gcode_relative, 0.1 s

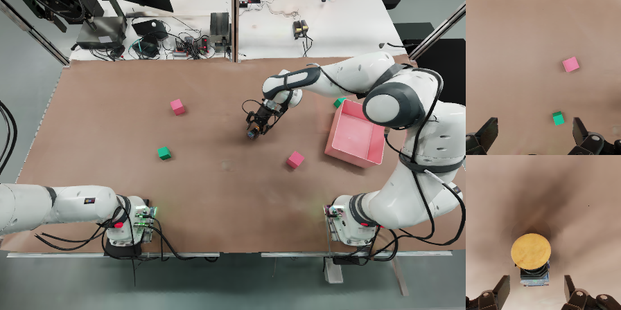R 412 -82 37, -47 45 -76, -69 -72 1, 65. L 503 491 555, 5 2 -100, 7 -100 -1, 85. Camera -52 20 935, 35 1 -94, 0 -100 -1

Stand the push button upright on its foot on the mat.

T1 G91 G1 X0.0 Y0.0 Z0.0 A0.0 B0.0 C0.1 S25.9
